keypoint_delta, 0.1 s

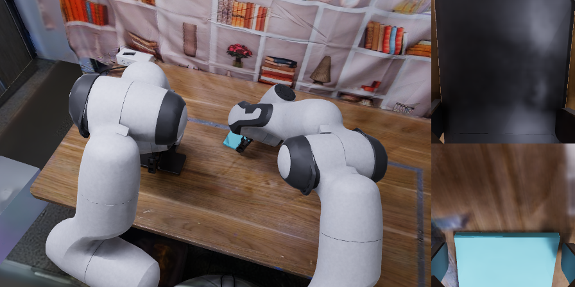R 113 1143 871, -30 94 16, -47 0 -88, 85. L -180 1151 789, 0 100 0, -25 0 -97, 85. Camera 1157, 1 80 60, 100 -1 0

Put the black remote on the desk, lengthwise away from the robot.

R500500498500500500500499500 L499496499502501501502499501
